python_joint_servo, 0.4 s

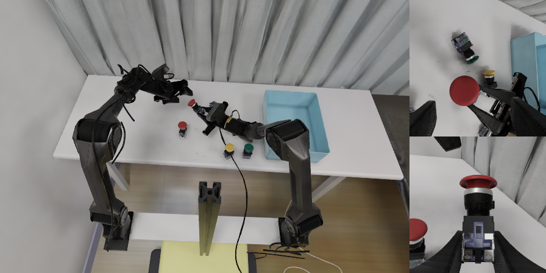R joints 25 129 -64 -38 -52 6, 439 30 117, 55 80 -22, 83 -51 21, 26. L joints -8 111 -88 -47 54 8, 446 104 204, 32 -62 -71, -4 -76 65, 66. Camera -184 7 922, 53 1 -85, 4 -100 1
right.servo_j([0.442, 2.245, -1.120, -0.671, -0.905, 0.102])
right.gripper.move(0.026)
left.servo_j([-0.143, 1.937, -1.541, -0.813, 0.940, 0.145])
left.gripper.move(0.066)

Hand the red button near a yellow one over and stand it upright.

right.servo_j([0.444, 2.239, -1.117, -0.653, -0.943, 0.098])
right.gripper.move(0.012)
left.servo_j([-0.143, 1.934, -1.535, -0.817, 0.954, 0.148])
